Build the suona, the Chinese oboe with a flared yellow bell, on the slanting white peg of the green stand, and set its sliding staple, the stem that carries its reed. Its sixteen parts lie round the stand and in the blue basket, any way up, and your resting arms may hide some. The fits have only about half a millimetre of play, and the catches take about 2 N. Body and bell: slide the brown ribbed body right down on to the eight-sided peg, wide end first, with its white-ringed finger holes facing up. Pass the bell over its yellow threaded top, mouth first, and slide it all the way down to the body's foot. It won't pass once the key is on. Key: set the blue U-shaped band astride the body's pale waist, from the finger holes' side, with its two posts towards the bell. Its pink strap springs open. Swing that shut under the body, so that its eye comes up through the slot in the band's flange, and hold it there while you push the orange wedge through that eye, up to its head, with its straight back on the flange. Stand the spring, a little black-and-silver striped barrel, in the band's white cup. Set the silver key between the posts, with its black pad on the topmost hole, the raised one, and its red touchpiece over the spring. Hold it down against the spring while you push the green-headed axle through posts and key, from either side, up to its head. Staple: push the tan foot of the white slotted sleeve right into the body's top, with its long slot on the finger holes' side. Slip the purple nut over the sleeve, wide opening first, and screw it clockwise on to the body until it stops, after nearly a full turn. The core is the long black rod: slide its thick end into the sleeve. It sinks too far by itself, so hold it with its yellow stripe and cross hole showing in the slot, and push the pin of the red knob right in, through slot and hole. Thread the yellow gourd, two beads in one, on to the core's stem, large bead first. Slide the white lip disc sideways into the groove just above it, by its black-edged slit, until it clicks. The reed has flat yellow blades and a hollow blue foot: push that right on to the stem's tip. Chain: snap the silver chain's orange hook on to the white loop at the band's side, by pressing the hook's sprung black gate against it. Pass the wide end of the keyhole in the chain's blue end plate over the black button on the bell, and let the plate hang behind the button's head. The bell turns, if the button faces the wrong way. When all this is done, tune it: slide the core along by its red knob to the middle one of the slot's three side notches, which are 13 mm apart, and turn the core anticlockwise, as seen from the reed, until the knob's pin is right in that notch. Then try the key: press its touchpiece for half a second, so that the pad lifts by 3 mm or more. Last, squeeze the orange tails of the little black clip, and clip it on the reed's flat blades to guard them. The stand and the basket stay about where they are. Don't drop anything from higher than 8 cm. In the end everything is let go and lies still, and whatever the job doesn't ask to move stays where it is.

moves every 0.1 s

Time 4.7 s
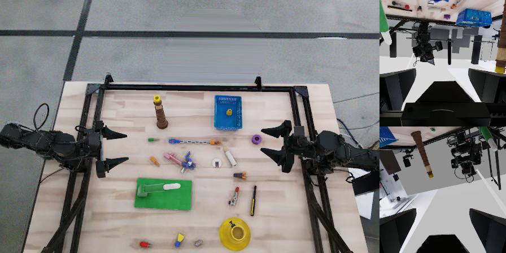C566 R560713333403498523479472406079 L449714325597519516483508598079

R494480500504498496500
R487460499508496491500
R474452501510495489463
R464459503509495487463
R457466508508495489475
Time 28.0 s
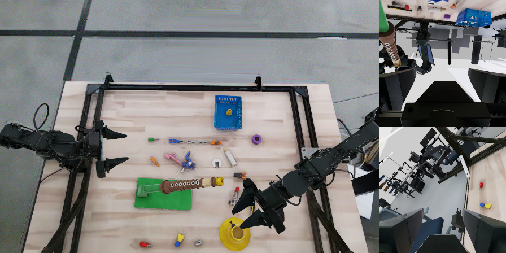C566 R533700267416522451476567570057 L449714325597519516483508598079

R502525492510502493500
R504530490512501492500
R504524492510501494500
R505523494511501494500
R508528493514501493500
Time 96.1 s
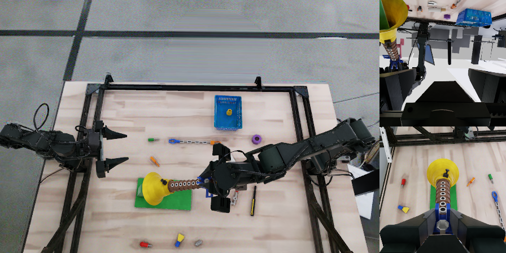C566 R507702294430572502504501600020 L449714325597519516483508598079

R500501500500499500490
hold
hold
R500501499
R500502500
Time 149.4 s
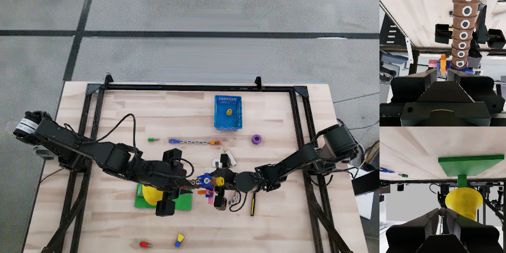C566 R509741308407532519480501402011 L503702287577562487510508599015

R496494521501507503490
R497496517501506502490
R498497517500506501490
R498497517500506501490
R499496513500504502490
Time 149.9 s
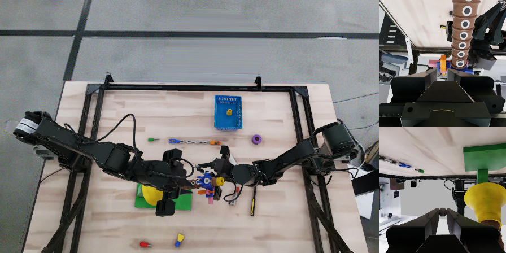C566 R508739317409529529470501405011 L503702287577562487510508599015

R499496510500503502490
R499498508501503501490
R499499507
R499498506500502500490
R499498505
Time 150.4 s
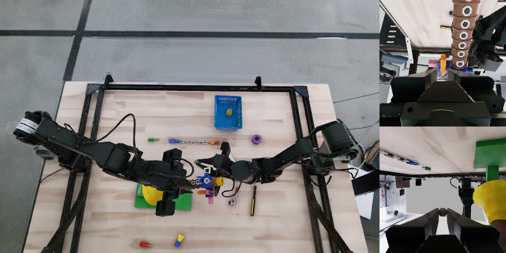C566 R508738321410527533466502406011 L503702287577562487510508599015

R499498505500502501490
R499498505
R499498504500502501490
hold
hold
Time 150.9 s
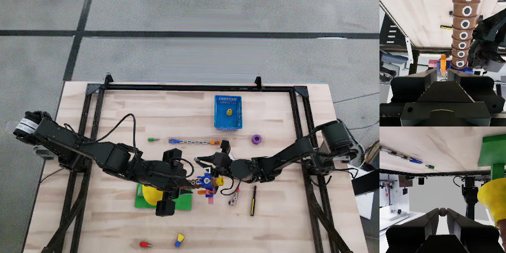C566 R507737323410526536463501407011 L503702287577562487510508599015

hold
hold
L498499506499498500500
L496499511497496500500
L495499514495496499500
L495499515495496499500
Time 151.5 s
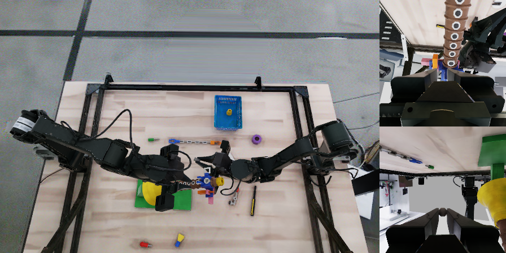C566 R507737323410526536463501407011 L502702291578561489506511599015

L496499515495496500500
L496498514496496500500
L497500509497497500500
L496500508497497499500
L495500511496496499500
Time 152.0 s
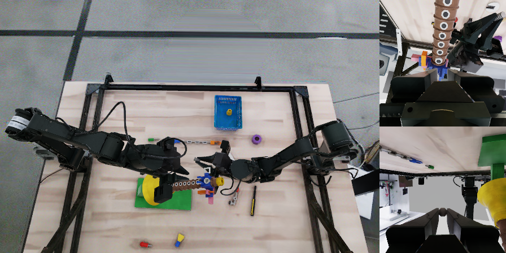C566 R507737323410526536463501407011 L500701297580559490499518598015

L494499514495496499500
L494499513495496499500
L494500514495496500500
L494500514495496500500
L494501513494495499508
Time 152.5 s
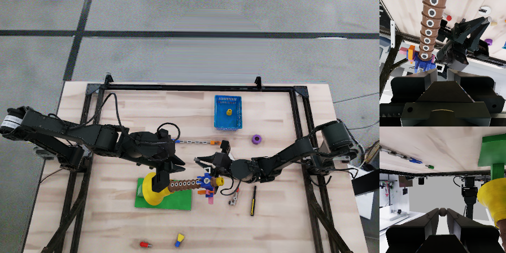C566 R507737323410526536463501407011 L497700304581558491493526596015

L495503513493495499508
L496503514493495499506
L496503514492495499500
L497502509495497499500
L499504508493497499500
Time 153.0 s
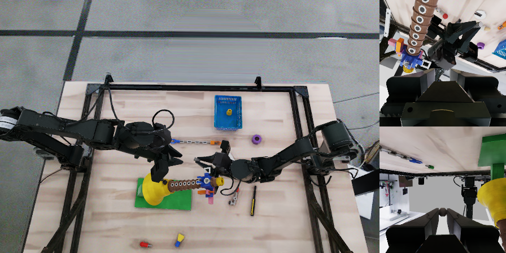C566 R507737323410526536463501407011 L495701310583555491485538591022

L501507509491496498500
L502509512489494498500
L501505507493496499500
L503506505493498499500
L505509506490497498500
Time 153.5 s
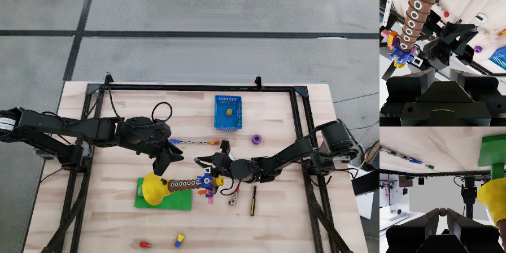C566 R507737323410526536463501407011 L496704314585551490480551584022

L506512508488496498500
L504508505492498499500
L504508504493499499500
L506510505491498499500
L507513506489497498500
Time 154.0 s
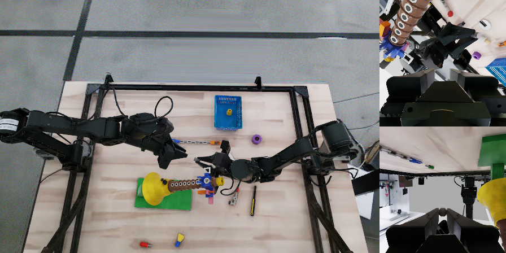C566 R507737323410526536463501407011 L499708318587547486477565573022

L505510504492498499500
L505510503492498499500
L506511504490499499500
L506514505489499499500
L505511504491499499500
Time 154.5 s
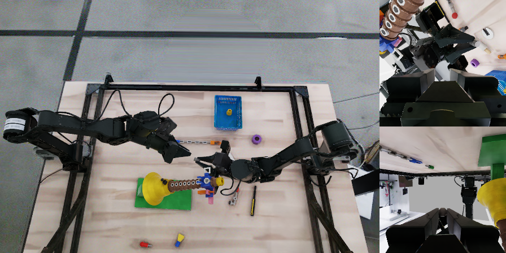C566 R507737323410526536463501407011 L502713320589543481476576560022

L504512502491499499500
L504513503490499499500
L504515504489499499500
L503512503491499499500
L502512502491500500500
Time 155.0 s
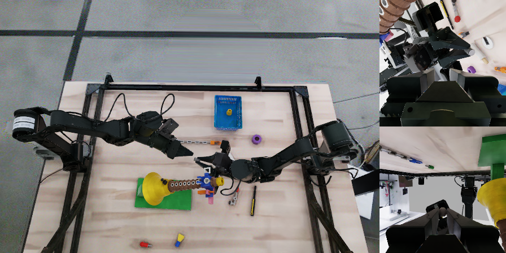C566 R507737323410526536463501407011 L503719321590538477476585547022

L502513503490500500500
L501513503490500500500
L501511502491499499500
L499511502492500500500
L498510502492500500500
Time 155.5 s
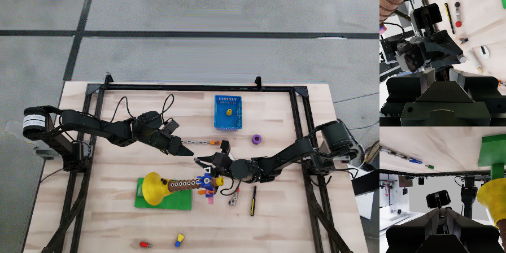C566 R507737323410526536463501407011 L504724323590533472477591533022

L498509502493500500500
L498509502494500500500
L499508502494500500500
L499507501494500500500
L499505501496500500500
